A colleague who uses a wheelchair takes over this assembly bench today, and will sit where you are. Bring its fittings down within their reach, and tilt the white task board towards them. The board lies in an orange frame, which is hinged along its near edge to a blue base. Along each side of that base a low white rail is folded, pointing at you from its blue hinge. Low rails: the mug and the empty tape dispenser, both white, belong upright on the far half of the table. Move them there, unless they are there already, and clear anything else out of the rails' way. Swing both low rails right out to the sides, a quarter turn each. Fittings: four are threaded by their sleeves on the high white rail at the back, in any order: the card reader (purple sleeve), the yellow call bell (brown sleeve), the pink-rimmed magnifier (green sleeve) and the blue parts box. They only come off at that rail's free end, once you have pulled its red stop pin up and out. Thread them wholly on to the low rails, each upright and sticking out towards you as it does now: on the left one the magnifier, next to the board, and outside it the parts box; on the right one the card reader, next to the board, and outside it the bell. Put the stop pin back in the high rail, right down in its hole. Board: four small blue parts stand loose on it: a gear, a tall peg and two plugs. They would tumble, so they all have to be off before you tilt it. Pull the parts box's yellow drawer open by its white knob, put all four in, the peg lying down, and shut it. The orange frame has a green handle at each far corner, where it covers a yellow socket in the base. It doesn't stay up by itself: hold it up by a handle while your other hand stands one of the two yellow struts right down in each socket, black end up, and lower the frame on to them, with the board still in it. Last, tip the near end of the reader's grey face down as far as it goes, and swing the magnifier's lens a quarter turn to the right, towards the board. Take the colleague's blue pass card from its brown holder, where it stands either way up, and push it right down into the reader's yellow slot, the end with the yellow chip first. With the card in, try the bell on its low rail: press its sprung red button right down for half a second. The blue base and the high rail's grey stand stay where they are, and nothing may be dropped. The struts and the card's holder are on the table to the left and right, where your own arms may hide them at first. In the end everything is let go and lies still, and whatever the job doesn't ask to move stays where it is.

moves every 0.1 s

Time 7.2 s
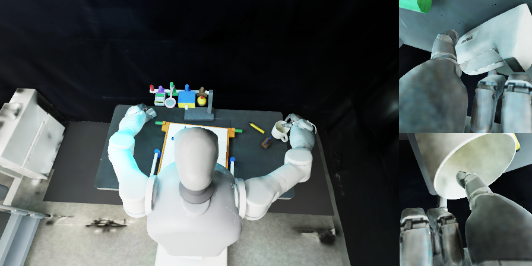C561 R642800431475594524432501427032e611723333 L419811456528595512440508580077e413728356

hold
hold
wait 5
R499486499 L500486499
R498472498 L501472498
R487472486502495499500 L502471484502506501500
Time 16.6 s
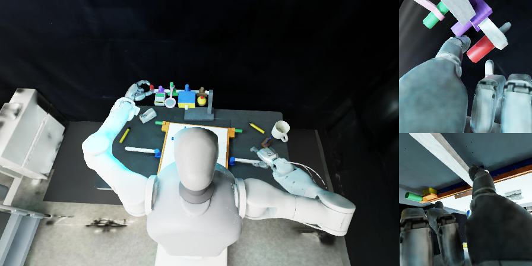C561 R585795371478594528514531406069e623705280 L434750462584534542455500589042e395715346

L507502504
L503501502500500499468
L501501501500500499468
L500500500500500500491
L500500500499500500493
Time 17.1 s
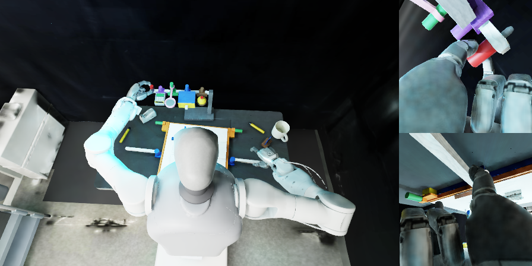C561 R585795371478594528514531406069e623705280 L435751463584533542455500589018e396715347

L500500500500500500493
L500500500500500500493
hold
hold
hold
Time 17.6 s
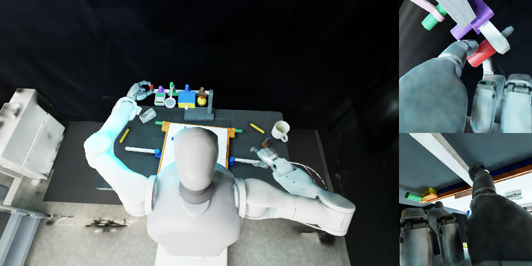C561 R585795371478594528514531406069e624706282 L435751463584533542455500589018e396715347

hold
R491498512499501502500 L500494500
R483495524498502504500 L501488500
R474492538496502507500 L500479500
R468492547495502509500 L500473500
R465491550495502510495 L496477493499501505490
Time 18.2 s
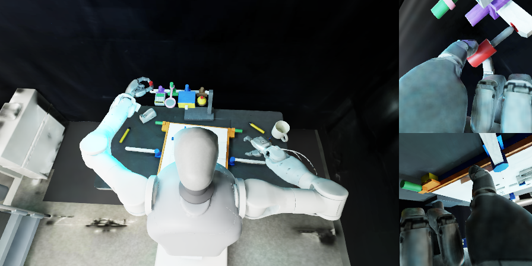C561 R574792388468592523506526404068e624711296 L435742463584535541456500590018e393711345

R465492550495502510495 L492485486497502509490
R464492550495502509492 L486505479495504516490
R464492550495502509494 L484522474494507522490
R464492550495502510492 L484534476494507524490
R464492550495502510495 L487540481494508524490
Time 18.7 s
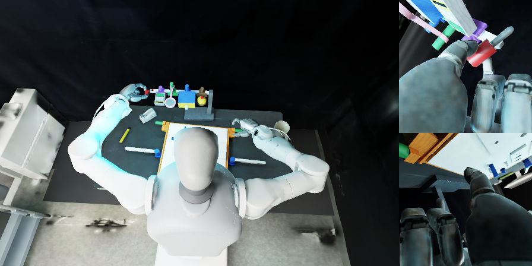C561 R557788416452586517497517402054e617717322 L428751452569566529467494594018e388705339

R464492550495502509494 L490544483495508524490
R464492550495502509500 L490544485496508524490
R463492549495502510500 L490543485495509524490
R463492549495503510500 L490542485495509524490
R463493548495502510500 L490541484496508524490
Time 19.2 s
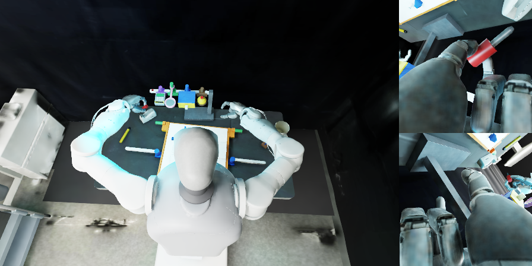C561 R540783444437577512489507401049e600723344 L422775443535592515486490599018e389704340

R462493547495502509500 L490540483496508524490
R468495536496501507500 L490540484495508524490
R473496526497500506500 L490541484495508525490
R486498513498500503500 L491543484495508525490
R494500503 L492544484495508524490
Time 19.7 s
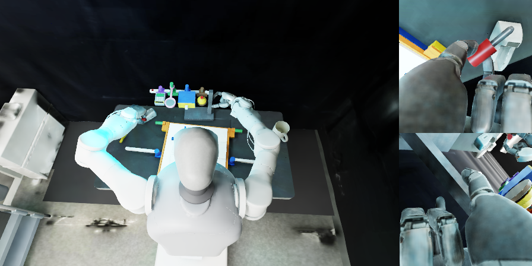C561 R528781459430571509488501401049e581727356 L415798434491599506505495600018e393705345

L492543485496508523490
L492540486496508522490
L496533491497505513490
L500526497499502504490
L500517499
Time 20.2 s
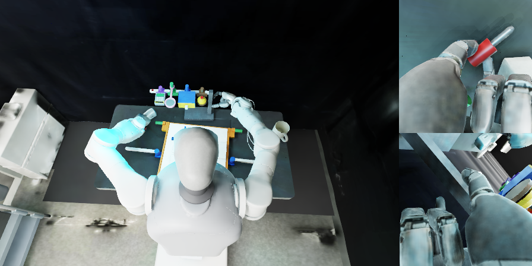C561 R528781459430571509488501401049e580727356 L412815430467594504514501599018e399710351

L501509500
L500503500500500500514
L501501500500500500513
L501501500500500500510
hold
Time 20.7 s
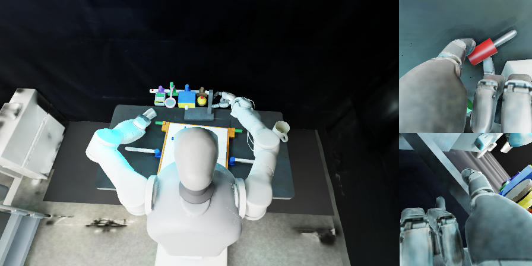C561 R528781459430571509488501401049e580727357 L413817430466594504514501599025e400711351

hold
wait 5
R494505500 L500486500
R488511501 L501472501500499499500
R487512502 L505459508501495493500
R489510502 L511452513502492487500
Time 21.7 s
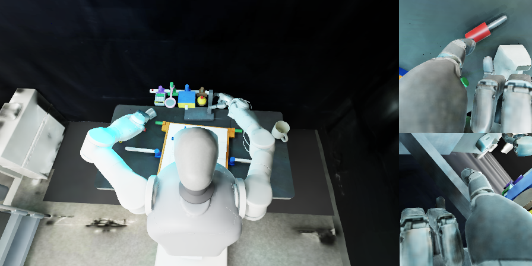C561 R524785460430571509488501401049e576729358 L415804432474596503510499600025e396705349

R491507501501500500484 L514445517503491485500
R493505500501500500484 L515443518502490484500
R497503500500500500488 L516441517502490483500
R499501500500500500495 L517441514503490483500
R500500500500500500492 L516441514503490483506
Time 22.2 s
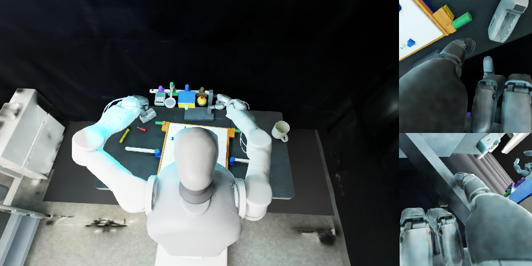C561 R522787460430571510488501401025e573730358 L425773440504600505490496599027e392697344

R500500500500500500495 L515441514503490483506
R500500500500500500492 L518445520502490483500
R500500500500500500492 L521448526502490483500
R500500500500500500492 L531459532501493485500
L538469535500495486500
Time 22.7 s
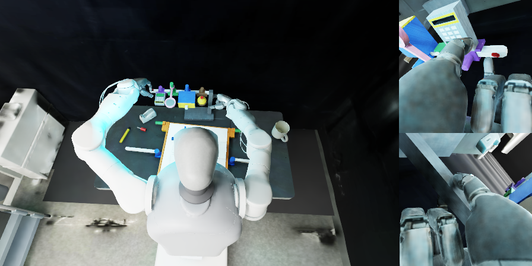C561 R522787460430571510488501401023e573730358 L438746454533594510472500596030e395693347

L537482528500497490500
L530489521500499494500
L516496510
L505499502
hold
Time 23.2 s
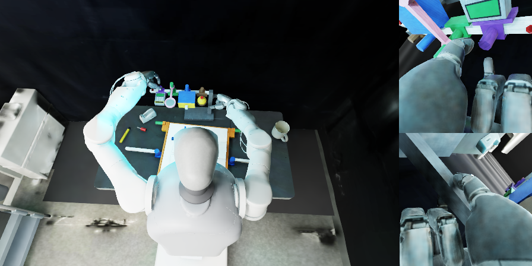C561 R522787460430571510488501401023e573730358 L448742460541591510471503596030e403693354

hold
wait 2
L501509501
L501517502
L501517502
L500514502
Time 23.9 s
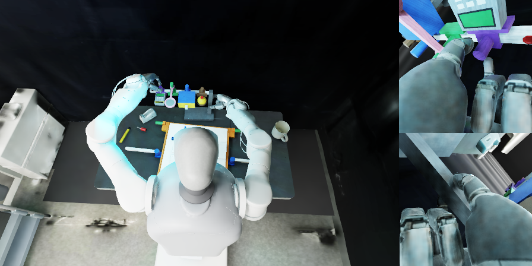C561 R522787460430571510488501401023e573730358 L448748461541591510471503596030e404695355

L500511502
L500508501
L500504501500501500476
L500501501500501500476
L500500500500500500493
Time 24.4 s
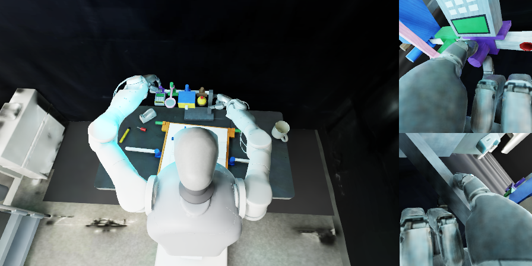C561 R522787460430571510488501401023e573730358 L448750462541591510471503596018e405697356

L500500500500500500493
L500500500500500500493
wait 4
L500500501496500500490
L500500502493500500490
L501499502493500500490
L501499502493500500490
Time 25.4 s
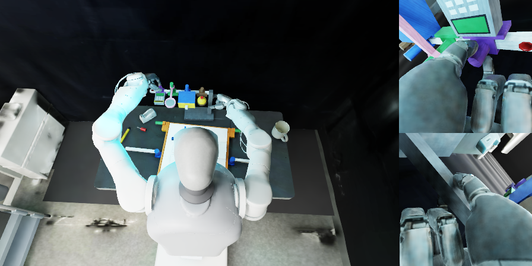C561 R522787460430571510488501401023e573730358 L448750462540592501471512595017e409696358

L496499501495500500490
L491500500
L481500500
L474500501
L470500501
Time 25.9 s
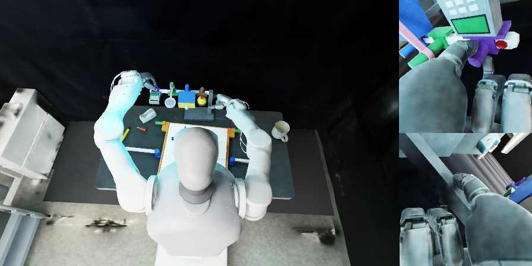C561 R522787460430571510488501401023e573730358 L439750463540592498471514595017e410697359

L470500500
L469500500
L470500500
L472500500
L473500500
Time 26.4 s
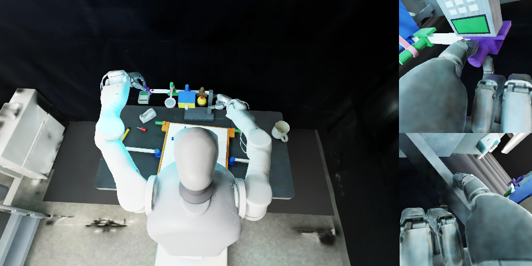C561 R522787460430571510488501401023e573730358 L423750464540592498471514595017e409699358

R500500500500500500528 L481507490
R500500500500500500528 L489514479
R500500500500500500517 L495521471501499499490
L502527468502499498490
R507493500 L513533465
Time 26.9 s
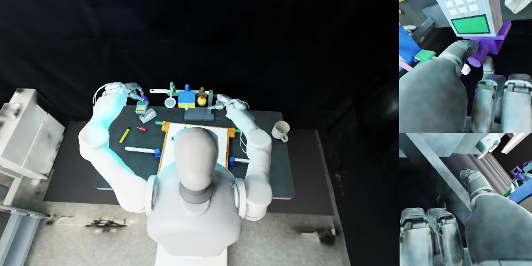C561 R522787460430571510488501401045e574730358 L422761451541591500471513595017e396699348

R513487499 L522536463501499499490
R516484500 L531535463501500498490
R515484499 L535533463501501498490
R509491499 L542528465501503498490
R503497500 L546523467501504499490
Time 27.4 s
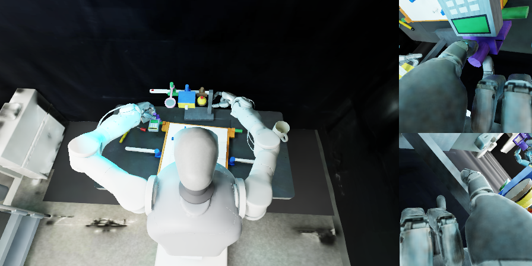C561 R528781459430571510488501401045e581727356 L440778430544590500475513596017e388702339

L551517469501505499490
L553513471501505499490
L556507475501506499490
L558502477501507499490
L560498481501508499490
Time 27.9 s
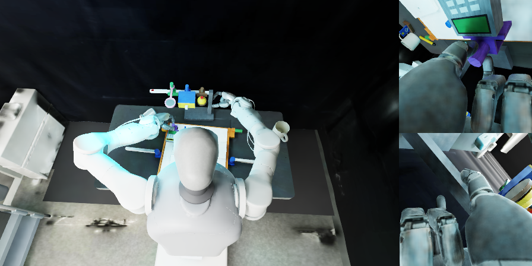C561 R528781459430571510488501401045e581727356 L469782415545589496486511598017e392704343

L561496485501508499490
L561495490501507499490
L560495493501506500490
L558498498501505500490
L556500502500504500490
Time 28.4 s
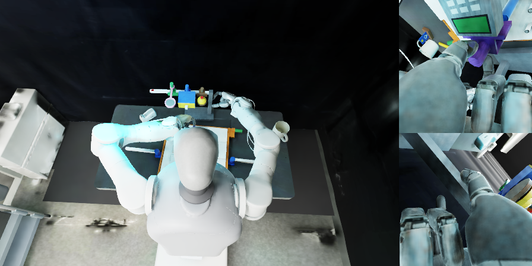C561 R528781459430571510488501401045e581727356 L500781411545589493496510599017e407706356

L554506508500501501490e547498530
L553511513501499502490e554499528
L548519522501495503490
L544526528500492503490
L533524525500492502490
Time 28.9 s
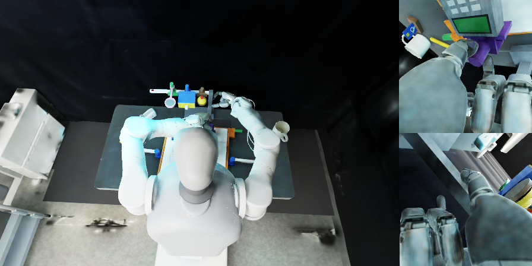C561 R528781459430571510488501401045e581727356 L524790421542591497488509599017e433710367

L522521521500492502490e544508506
L510512512500495501490e526499503
L505501503
hold
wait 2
L501508497498499501490
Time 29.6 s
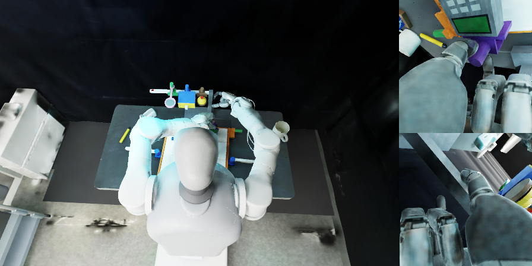C561 R528781459430571510488501401045e581727356 L529794425540591499482509598017e443712368

L502516494496498501490
L501514495
L500508499
L500504500500500500522e506495501
L501501499500500500522e505493501
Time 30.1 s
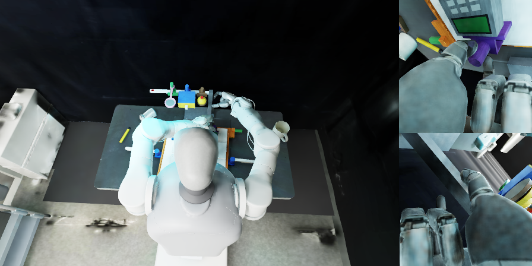C561 R528781459430571510488501401045e581727356 L529799423540592497480512597025e446714368

L501499500501500500515
hold
hold
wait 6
R507504488498503496500 L498487500
R514507476497505493500 L496474500
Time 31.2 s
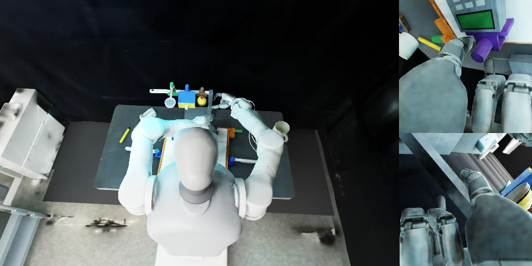C561 R529782455433573510485500401045e586725354 L529796423540592497480511597034e443711368

R512511462496506489495 L475475500504500496500
R502514452494506486495 L456483497506500493500e458474496
R500514447493506484494 L441487494508498493500e452473491
R500515446493506483500 L438486490510497493500
R499512456495504487500 L436487488509496493500
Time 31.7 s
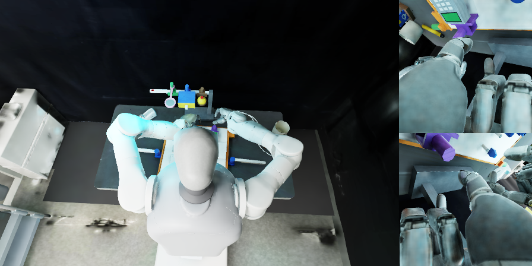C561 R529789429456589506474493404038e601720345 L503787420551586510479501598034e421700363

R499509466496503491500 L437485488509495493500
R500505483498502495500e501489501 L438483492509495494506
R500501496e498489504 L438481496509496495506e456490467
L439477505508497497507
L441474513507498498505
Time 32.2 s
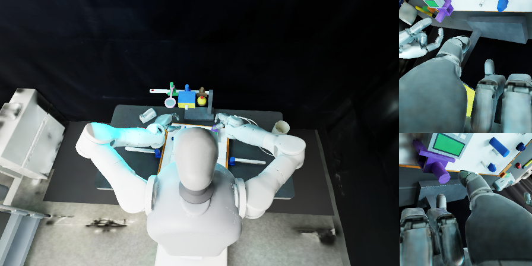C561 R529791423461592504471492405038e602716345 L471777419557578526473489596041e398695349

L448471524506501501508
L454469532505503504506
Re497491504 L465466537503505505506
Re497489505 L473466539501505506500
L483467538501505508500
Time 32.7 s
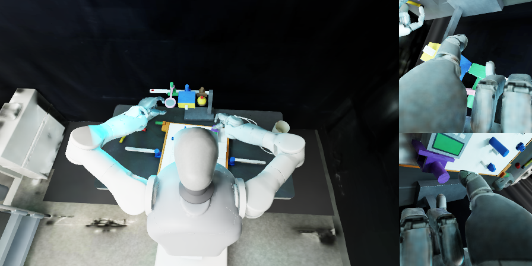C561 R529791423461592504471492405038e602714346 L451761438552581526481481596049e393690343

L490470536500505509500
L497475538499504510500
L502479541498502511500
Re496489504 L509493537497501510500
Re496488505 L512506532497500509500
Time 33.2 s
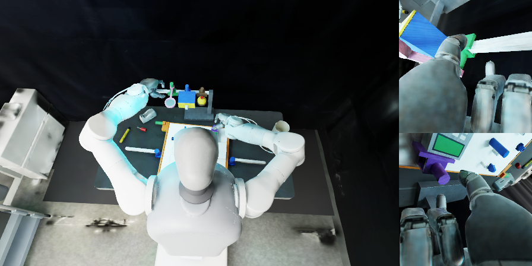C561 R529791423461592504471492405038e601712346 L451752458537590522488481597049e405686353

L508507516498500505500
L504501504
hold
hold
hold
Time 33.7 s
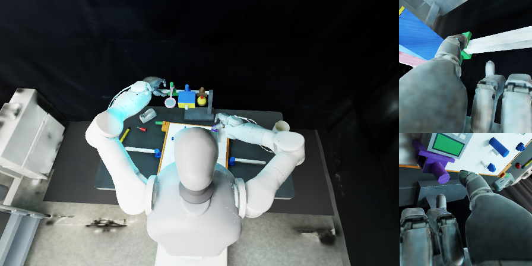C561 R529791423461592504471492405038e601711347 L453753461534592521489481598049e410687356

hold
hold
hold
hold
R500508501 L510503500
R500517502 L519506500
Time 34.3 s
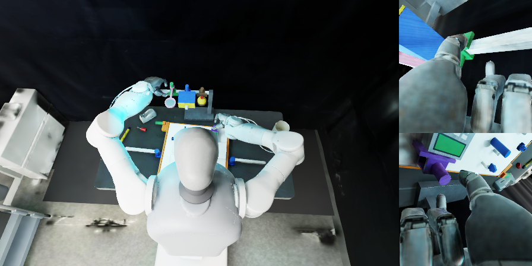C561 R529793423461592504471492405038e600712347 L456754460534592521489482598049e411687357

R500518501 L519506500500500500495
R499515501 L516505501501500500495
R500511501e493497506 L512504501
R500508500e493495506 L508503500
R500503501501500500471 L503501500500500500470
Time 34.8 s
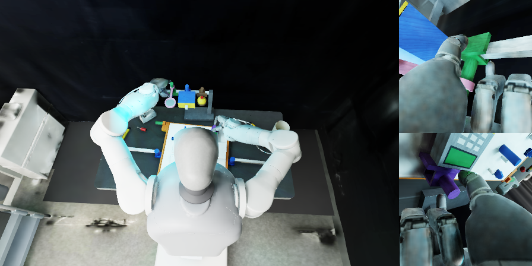C561 R529799424461592504471492405028e597713350 L462756460534591522489481598040e413688359

R500501500500500500471 L501501500500500500470
R501501500500500499491 L500500500500500500485
R501501500500500499494 L500500500500500500485
R501500500500500500494 L500500500500500500485
R501500500500500500494
R500501500
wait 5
R501488499 L500500500496500500490
R501476499 L500500500493500500490
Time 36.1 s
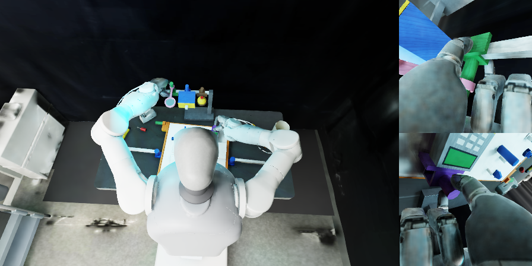C561 R529796423462592504471492405017e599711348 L462756460534592518489485598033e414688359

R513475492 L501499500493500500490
R524480483500499500490 L501499501493500500490
R538485474e531480470 L495499501495500500490
R546486468499499501490e535481460 L489500500
R551488465 L478500500
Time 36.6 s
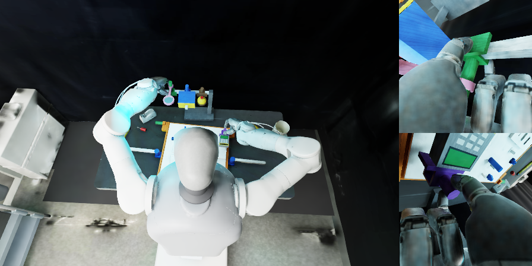C561 R546788409461592502473491404017e612704332 L459756461534593510489493599033e415688360

R551491464 L470500500
R551493464500499500490 L464500500
R552494464 L461500501
R552495464499500501490 L461500501
R552496464 L463500500
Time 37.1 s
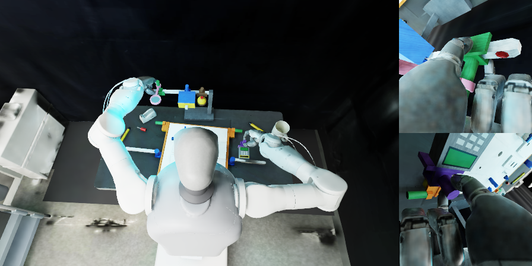C561 R573785388462592500475489404017e624709298 L440756462534593510489493599033e410690358

R552496465500499501490 L465500500
R551495466 L467500500
R551496467499499501490 L469500500
R550497467 L469500500
R548500468 L470500500
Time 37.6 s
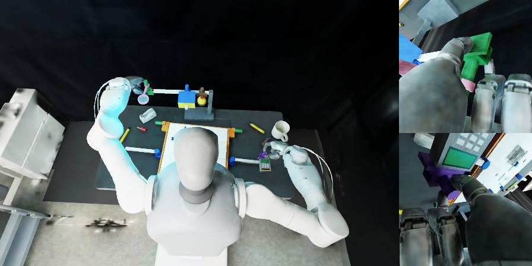C561 R599784369461592498478488403017e619718269 L423756462534593510489493599033e407694357

R547505469e493491476 L471501500
R535516479e499486491 L478507490
R524526487500503500490 L484513481
R509528498500504500490 L479517472
R498528505501504500490 L475521466
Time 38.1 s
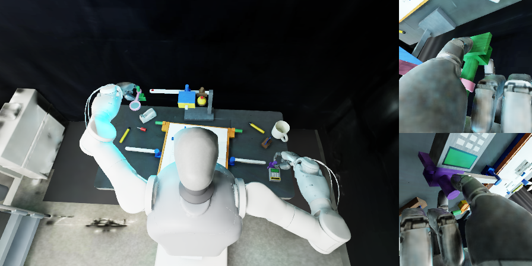C561 R611795361461592499473488404017e618715266 L412762453534594510490493599033e400694351

R496514505e506492513 L469525459500499501490
R499502502e504490508 L467527455
L468528453e470508463
L470529452e473511463
L468530452500498500490
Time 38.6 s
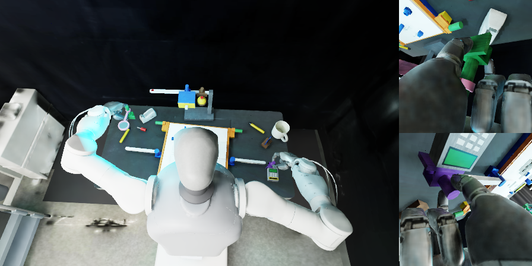C561 R611797362460592500473488405017e620713269 L395777430533594510489493599033e385697334

L469530452
L468529453500498500490
L467529453
Re502494504 L468529453
Re502493505 L470529453
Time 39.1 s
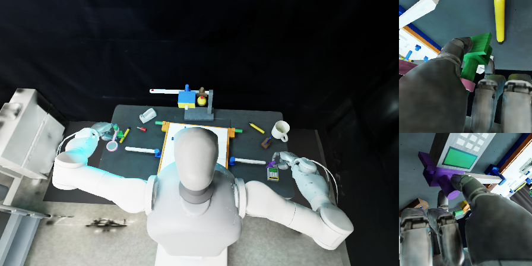C561 R611797362460592501472489405017e620712269 L377793405533594511487493599033e378701321

L484527456500503501490
L497525458500505500490
L510519469500506498490
L518514478500506498490
L512506490500504499490
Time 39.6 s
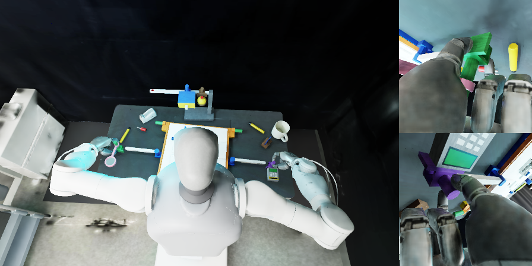C561 R611797362460592501472489405017e620711269 L379803389535593507496493600033e377704315

L502501497
Le499502496
hold
hold
hold
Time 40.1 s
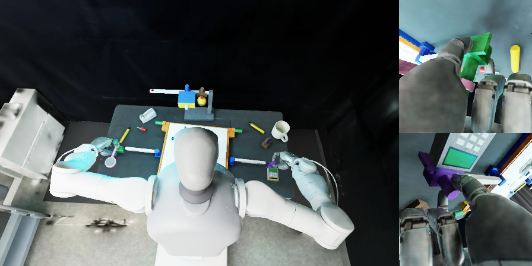C561 R611797362460592501472489405017e620711270 L379803388535593507497494600033e376705314

hold
hold
hold
hold
R497500504 L502500502
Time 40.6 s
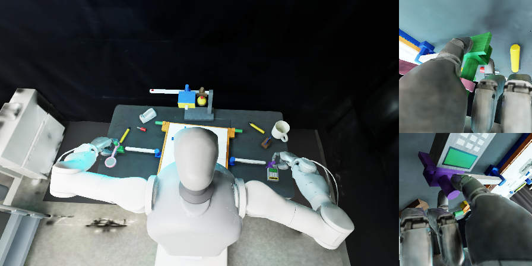C561 R611797362460592501472489405017e620711270 L379803389535593507497494600033e376705314

R494500508501500500490 L504500505500501500490
R492500506 L508499504
R491500502 L510499501
R489500501 L510500499
R488500501 L511500499
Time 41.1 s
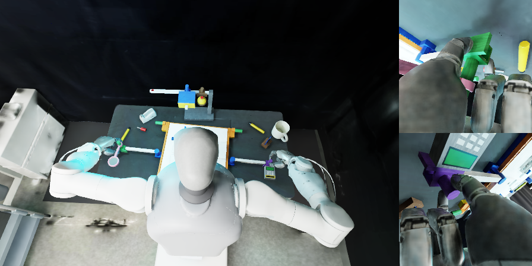C561 R606797364461592501472490404017e621711271 L384803389535593507498493600033e376704314

R488500501 L511500499
R488500501e502495504 L511500499
R484500501e502494505 L516500498
R480500501 L522500498
R476500501 L526499498
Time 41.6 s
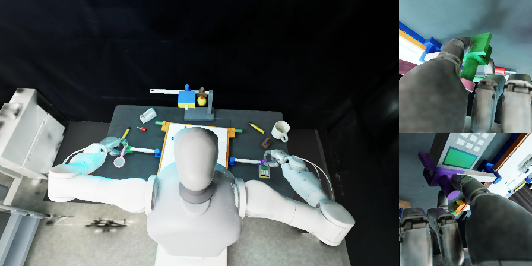C561 R598797366461592502472490404017e621710273 L393803388535593507498494600033e375704310

R474501501 L527499498
R474500502 L527500498
R475500502 L528500498
R474500502 L528499498
R474500502 L528499498
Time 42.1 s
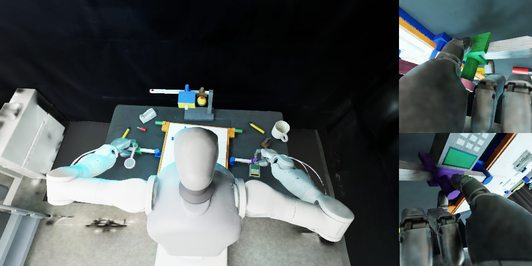C561 R584797367461592502472490405017e622710277 L408803386535593507498494600033e375704308

R474500502 L528500498
R474500502 L528500497
R475500501 L527500497
R476500501 L526500498
R483500500503499500490 L518500499503501500490
